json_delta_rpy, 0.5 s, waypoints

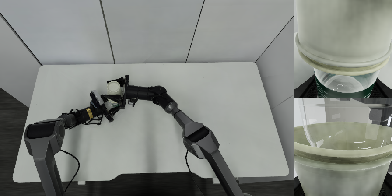R 468 190 159, 10 99 6, -99 10 -1, 59. L 462 170 43, 52 -81 -28, -84 -54 2, 61. Camera 73 31 918, 42 -1 -91, 0 -100 1

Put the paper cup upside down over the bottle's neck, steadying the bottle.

{"right": {"position": {"x": -1.3, "y": -0.5, "z": -1.5}, "rotation": {"roll": 0.0, "pitch": 0.3, "yaw": 0.3}, "grip": 0.61}, "left": {"position": {"x": -0.2, "y": 0.0, "z": 0.0}, "grip": 0.58}}
